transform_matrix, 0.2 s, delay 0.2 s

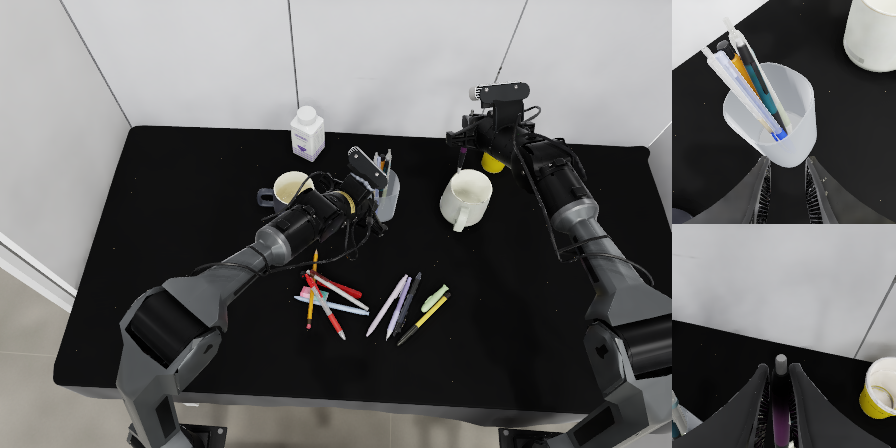R 517 -179 246, 81 21 -55, 22 -97 -4, 9. L 420 -3 134, 57 -40 -72, -68 -73 -13, 19. Camera -48 51 900, 48 0 -88, 2 -100 1
right matrix: 0.547 0.225 0.806 0.517 0.090 -0.973 0.211 -0.179 0.832 -0.043 -0.553 0.246; gripper: 0.009
left matrix: 0.472 -0.676 0.566 0.420 -0.562 -0.726 -0.397 -0.003 0.679 -0.131 -0.722 0.134; gripper: 0.019

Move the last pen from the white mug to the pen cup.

right matrix: 0.479 0.340 0.809 0.502 0.097 -0.937 0.337 -0.108 0.872 -0.083 -0.482 0.255; gripper: 0.000
left matrix: 0.391 -0.780 0.489 0.392 -0.747 -0.579 -0.327 -0.001 0.538 -0.237 -0.809 0.122
